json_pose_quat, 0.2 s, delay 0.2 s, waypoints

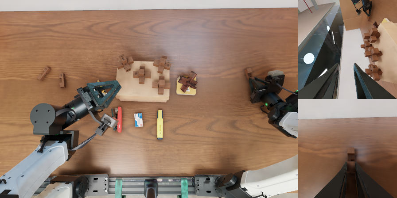R 395 -422 24, 87 21 -45, 21 -98 -6, 18. L 304 102 232, 53 -85 5, 11 1 -99, 35. Camera 145 4 705, 25 1 -97, 0 -100 -1
{"right": {"position": [0.395, -0.422, 0.024], "rotation": [0.080, -0.847, -0.076, -0.520], "gripper": 0.018}, "left": {"position": [0.304, 0.102, 0.232], "rotation": [0.232, -0.156, 0.672, -0.686], "gripper": 0.035}}

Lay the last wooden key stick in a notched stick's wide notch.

{"right": {"position": [0.406, -0.417, 0.056], "rotation": [0.102, -0.876, -0.038, -0.470], "gripper": 0.000}, "left": {"position": [0.304, 0.102, 0.233], "rotation": [0.226, -0.157, 0.672, -0.687], "gripper": 0.036}}
